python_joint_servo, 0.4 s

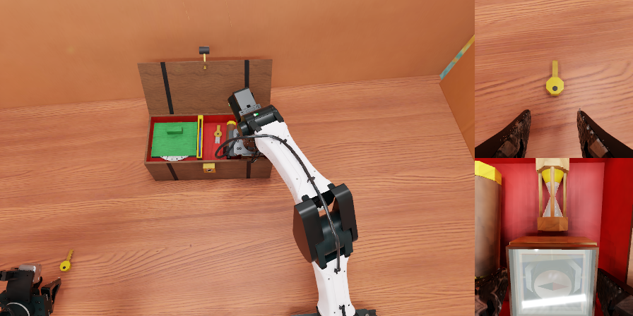R joints 20 126 112 -62 5 22, 467 -105 117, 27 -1 -96, -7 -100 -1, 76. L joints 75 85 40 -41 40 84, 163 442 66, 64 -11 -76, -17 -99 0, 48. Camera 62 -36 909, 43 -3 -90, -9 -100 -1
right.servo_j([0.342, 2.204, 1.955, -1.076, 0.096, 0.392])
right.gripper.move(0.076)
left.servo_j([1.307, 1.487, 0.699, -0.713, 0.701, 1.462])
left.gripper.move(0.048)

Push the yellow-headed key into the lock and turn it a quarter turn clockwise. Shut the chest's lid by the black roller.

right.servo_j([0.347, 2.114, 1.957, -1.082, 0.093, 0.390])
right.gripper.move(0.081)
